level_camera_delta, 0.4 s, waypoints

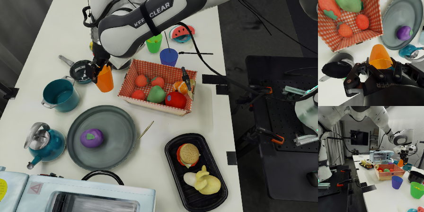R -207 604 437, -28 95 -14, -49 -26 -83, 76. Camera 739, 0 89 46, 100 0 0

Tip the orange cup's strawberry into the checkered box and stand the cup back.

R504540499532479521460
